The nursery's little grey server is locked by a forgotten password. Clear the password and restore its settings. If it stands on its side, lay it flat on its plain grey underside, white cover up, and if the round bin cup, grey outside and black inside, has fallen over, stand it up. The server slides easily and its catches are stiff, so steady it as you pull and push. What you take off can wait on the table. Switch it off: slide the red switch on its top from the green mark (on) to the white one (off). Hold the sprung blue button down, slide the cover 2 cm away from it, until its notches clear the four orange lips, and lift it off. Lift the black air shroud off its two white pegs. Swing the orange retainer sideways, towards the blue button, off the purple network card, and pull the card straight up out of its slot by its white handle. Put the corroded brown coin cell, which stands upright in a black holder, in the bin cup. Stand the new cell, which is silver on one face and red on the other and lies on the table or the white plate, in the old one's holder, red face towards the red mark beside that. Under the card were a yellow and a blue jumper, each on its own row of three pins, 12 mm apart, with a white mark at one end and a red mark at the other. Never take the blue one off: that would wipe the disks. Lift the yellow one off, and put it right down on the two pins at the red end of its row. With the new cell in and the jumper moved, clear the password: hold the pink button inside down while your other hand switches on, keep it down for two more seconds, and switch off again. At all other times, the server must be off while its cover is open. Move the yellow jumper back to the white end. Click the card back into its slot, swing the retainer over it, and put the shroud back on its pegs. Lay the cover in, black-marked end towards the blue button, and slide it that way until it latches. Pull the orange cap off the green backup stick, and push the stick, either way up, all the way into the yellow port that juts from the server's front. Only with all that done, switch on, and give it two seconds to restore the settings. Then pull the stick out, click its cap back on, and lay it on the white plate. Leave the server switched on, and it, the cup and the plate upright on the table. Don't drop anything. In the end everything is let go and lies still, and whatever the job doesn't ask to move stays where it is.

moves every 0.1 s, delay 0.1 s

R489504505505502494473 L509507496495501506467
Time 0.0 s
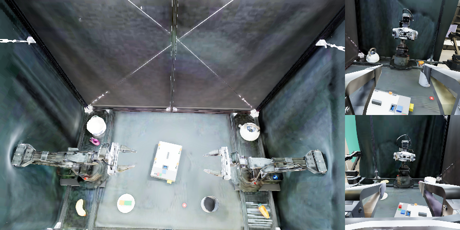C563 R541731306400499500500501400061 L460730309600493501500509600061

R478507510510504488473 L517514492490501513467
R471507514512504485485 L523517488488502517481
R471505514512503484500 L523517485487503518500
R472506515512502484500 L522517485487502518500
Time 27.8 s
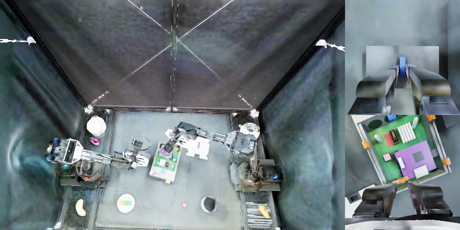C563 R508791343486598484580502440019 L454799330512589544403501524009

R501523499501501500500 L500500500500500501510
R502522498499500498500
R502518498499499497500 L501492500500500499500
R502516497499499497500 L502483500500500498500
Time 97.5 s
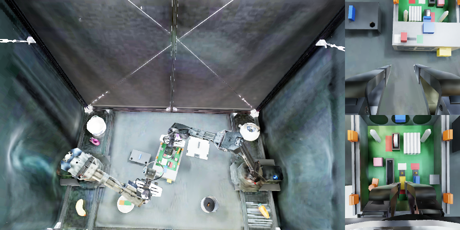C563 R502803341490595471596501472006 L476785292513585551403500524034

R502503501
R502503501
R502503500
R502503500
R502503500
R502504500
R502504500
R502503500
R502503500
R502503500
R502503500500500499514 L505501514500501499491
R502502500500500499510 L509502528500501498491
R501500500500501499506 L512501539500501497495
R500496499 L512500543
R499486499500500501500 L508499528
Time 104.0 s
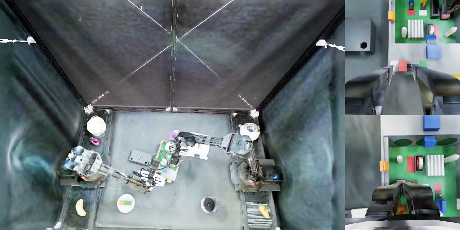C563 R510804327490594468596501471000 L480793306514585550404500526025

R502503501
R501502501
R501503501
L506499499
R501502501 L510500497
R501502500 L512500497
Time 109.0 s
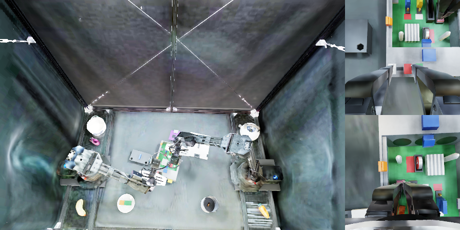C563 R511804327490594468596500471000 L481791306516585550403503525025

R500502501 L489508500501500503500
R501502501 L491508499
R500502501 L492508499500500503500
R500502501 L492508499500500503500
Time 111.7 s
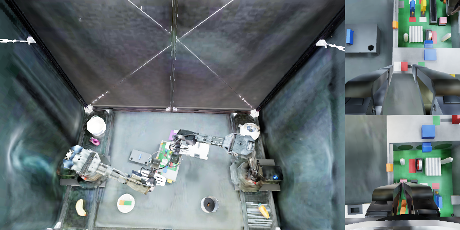C563 R511794327493594467596497472000 L481783305511585551403498525025

R486471518503500503500 L544497494500500497500
R483484525503500502500 L545504496
R481497530503500501500 L542508498
R481503530 L538508499
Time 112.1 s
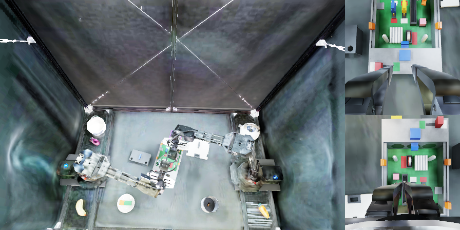C563 R506790334493595469596499473000 L495787302511585552403498525025

R484502526 L532505499500500497500
R489498517 L527504500500500497500
R493494509 L523502501500500497500
R495493504 L517499502500500497500
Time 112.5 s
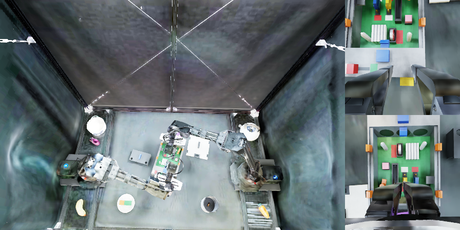C563 R503792340493595469596498473000 L502792301511585552403497525025

R496492502 L513497504500500496500
R496493502 L510496503500500496500
R496493502 L509496503499500496500
R497494502 L508496503499500497500
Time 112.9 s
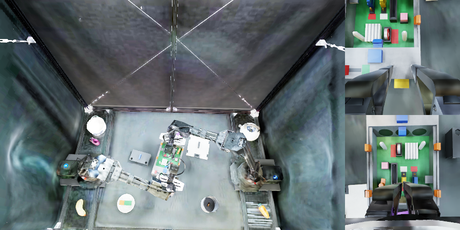C563 R503792340493595470596499473000 L504794301512585552403497526025

R498495501 L507498504500499497500
R499496501 L506499504500499497500
R499496501 L504501503
R500497500 L502504502
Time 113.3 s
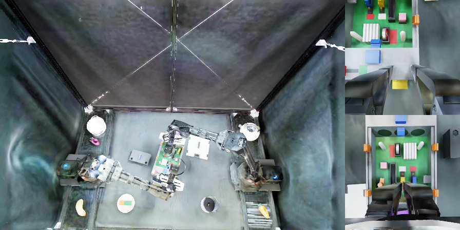C563 R502791340492595470596499473000 L504794301513584553403499526025

R500497500 L501505501
R500497500 L501505501
R500497500 L502505501
R500497500 L502504501
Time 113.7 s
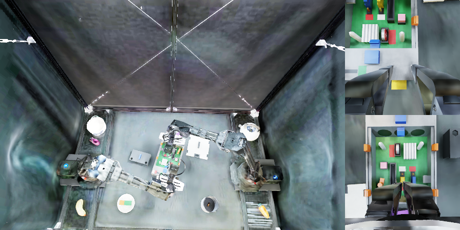C563 R502791340492595470596500473000 L504794301514584553403500526025

L502504501
L501504501
L501504501
L501504501
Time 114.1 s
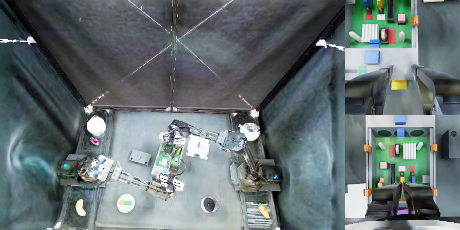C563 R502790340491595470596500473000 L504794301514584553403500526025

L501505501
R501511500501501500516 L501505501
R502519500501501501516 L501505501
R502519500501501501511 L501505501
R502517499 L501504501
R502517499 L501504501
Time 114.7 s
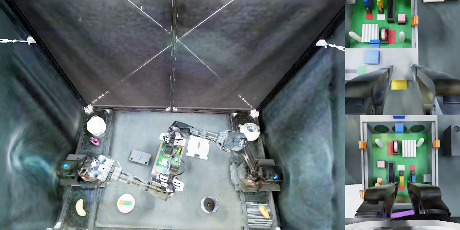C563 R502795341489595472596503472015 L504794301514584553403500526025

R502517498 L501505501
R503517498 L501505501
R503516498 L501505501
R503517497 L501505501
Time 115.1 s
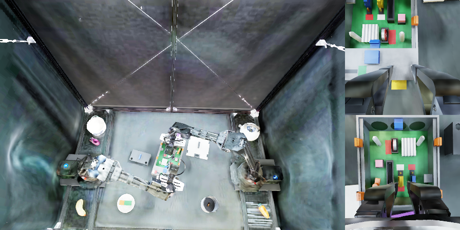C563 R502797341487595473596505472015 L504794301514584553403500526025

R503519498498499497500 L501504501
R504520498498499496500 L501504501
R503519498498500496500 L501505501
R502515498498500497500 L501505501
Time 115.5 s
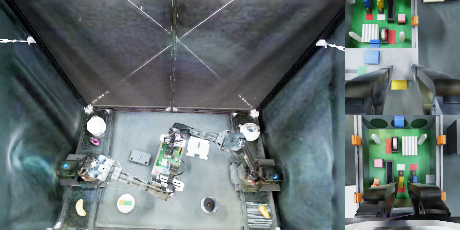C563 R502800340489595472596503472015 L504794301514584553403500526025

R502512498 L501505501
R501509498 L501504501
R502509499 L501504501
R502510499 L501505501
R501509499 L501505501
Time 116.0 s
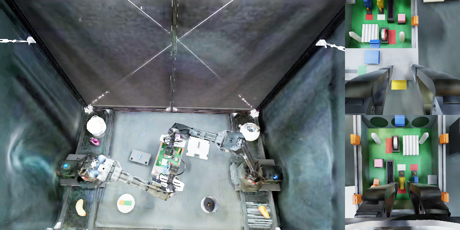C563 R503801340490595472596502472015 L504794301514584553403500526025

R501507499 L501505501
R500503500 L501504501
R500502500 L501505501
L501505501
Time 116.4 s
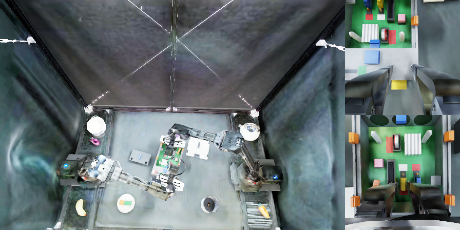C563 R503803340491595471596500472015 L504794301514584553403500526025

L501505501
L501504501
R500499500500500500485 L501504501
R500500500500500500485 L501505501
R500500500500500500495 L501505501
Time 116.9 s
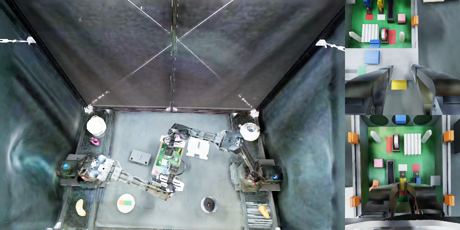C563 R503803340491595471596500472006 L504794301514584553403500526025

R500500500500500500495 L501505501
R500500500500500500495 L501504501
L501504501
L501504501
L501505501
L501505501
R499495501501500501495 L501505501
R498490501 L501504501
R498484501501500502495 L501504501
R497478501501500503495 L501505501
R497478502502500503495 L501505501
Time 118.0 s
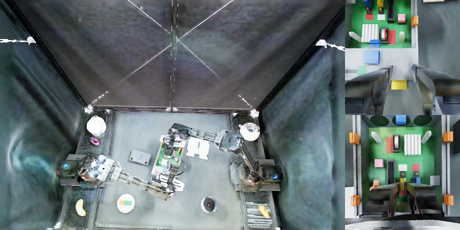C563 R503801340491595470596500473006 L504794301514584553403500526025

R497481501501500503495 L501505501
R497486497 L501504501
R496488493 L501504501
R496490491 L501505501
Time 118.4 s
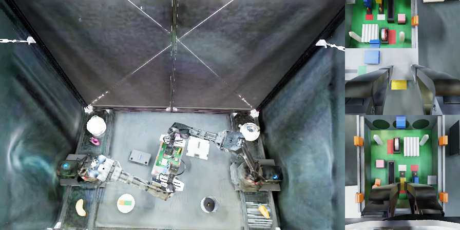C563 R503799340490595471596501472006 L504794301514584553403500526025

R496493490 L501505501
R497495490 L501505501
R499497492 L501505501
R501499494 L501504501
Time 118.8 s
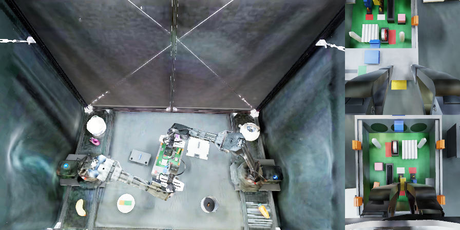C563 R502799339489595471596502472006 L504794301514584553403500526025

R502502494 L501504501
R502500495 L501505501
R501498495 L501505501
R501497495 L501505501
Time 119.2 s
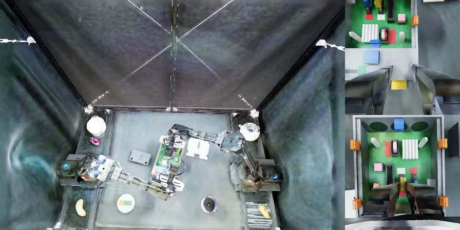C563 R502800339489595471596503471006 L504794301514584553403500526025

R501497495 L501505501
R501497495 L501504501
R500496495 L501504501
R500496497 L501505501
